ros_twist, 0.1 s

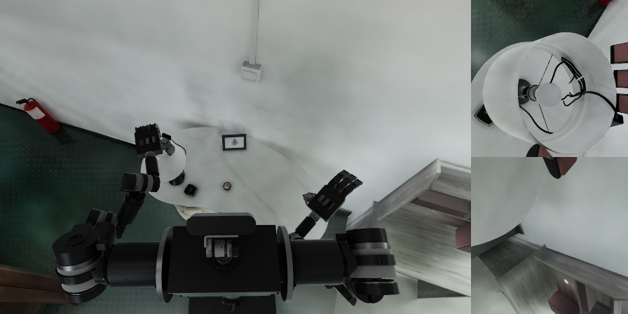R 360 -481 275, 94 0 -33, -1 -100 -1, 117, tips -37 84 167, 69 210 227, 65 238 202, 64 257 170. L 592 338 380, 65 -61 -45, -48 -80 37, 83, tips -49 -81 166, 7 -188 192, 1 -212 168, -6 -225 134. Camera -117 -38 1552, 48 0 -88, -1 -100 -1

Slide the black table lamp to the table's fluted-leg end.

right_twist: {linear: {x: 0.000, y: 0.000, z: 0.000}, angular: {x: 0.00, y: 0.00, z: 0.00}}
right_gripper: {position: 0.117}
right_thumb: {thumb_x: 0.000, thumb_y: 0.000, thumb_z: 0.000}
right_index: {index_x: 0.000, index_y: 0.000, index_z: 0.000}
right_middle: {middle_x: 0.000, middle_y: 0.000, middle_z: 0.000}
right_ring: {ring_x: 0.000, ring_y: 0.000, ring_z: 0.000}
left_twist: {linear: {x: -0.003, y: -0.004, z: 0.000}, angular: {x: 0.00, y: 0.00, z: 0.00}}
left_gripper: {position: 0.082}
left_thumb: {thumb_x: 0.000, thumb_y: 0.000, thumb_z: 0.000}
left_index: {index_x: 0.000, index_y: 0.000, index_z: 0.000}
left_middle: {middle_x: 0.000, middle_y: 0.000, middle_z: 0.000}
left_ring: {ring_x: 0.000, ring_y: 0.000, ring_z: 0.000}
